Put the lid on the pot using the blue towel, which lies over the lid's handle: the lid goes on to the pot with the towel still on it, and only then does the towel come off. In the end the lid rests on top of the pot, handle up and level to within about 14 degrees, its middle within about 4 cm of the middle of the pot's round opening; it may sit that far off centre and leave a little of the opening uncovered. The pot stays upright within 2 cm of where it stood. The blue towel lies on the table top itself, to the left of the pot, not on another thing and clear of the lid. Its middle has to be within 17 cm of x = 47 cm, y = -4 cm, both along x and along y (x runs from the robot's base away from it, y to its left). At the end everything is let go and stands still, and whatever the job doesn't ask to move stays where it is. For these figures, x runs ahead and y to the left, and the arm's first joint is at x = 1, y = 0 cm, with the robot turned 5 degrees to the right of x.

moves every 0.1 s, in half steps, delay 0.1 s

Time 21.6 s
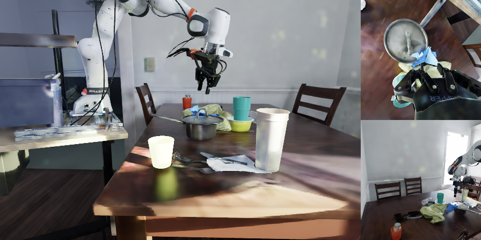C513 R527524498484597518437476573055e440411533

R462494533483504483500
R469494527482504485500
R476494525486502486500
R484492522489502490500
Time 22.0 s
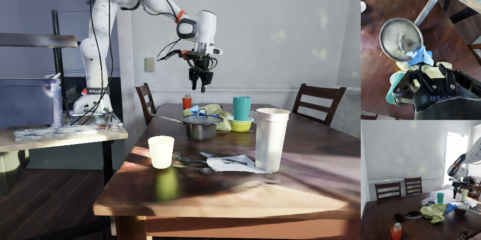C513 R522524505492599509435487575060e429403536

R489492513491502490500
R491492507491504490500
R494492504491504490500
R494492504490502492500
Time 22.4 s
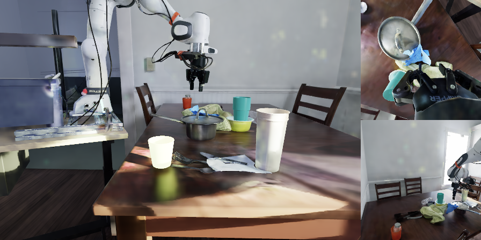C513 R520524509496600505435494576060e424400537

R496492505490502492500
R500492500492502493500
R502492494495504496500
R502492488
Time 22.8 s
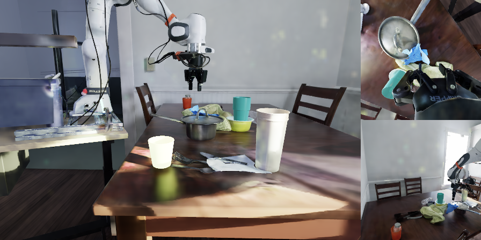C513 R519524512499600501434499576060e420398538

R506492485
R508492484
R508492484
R507494488
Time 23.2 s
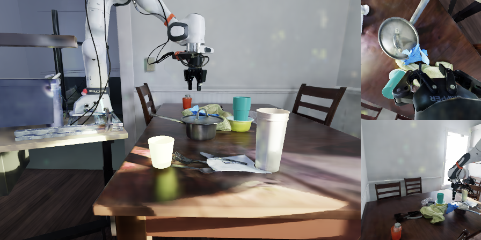C513 R518524511499600501435499576060e420398538

R507494492
R508496496
R507498498
R506498500
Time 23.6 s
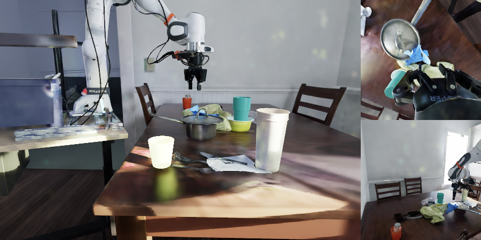C513 R519523510500600500436500577060e419398537

R504500500
hold
hold
hold
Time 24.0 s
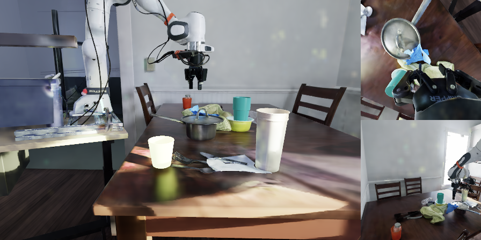C513 R519523510500600500436500577060e420398537

R499504497
R499504497
R499504497
R499504497
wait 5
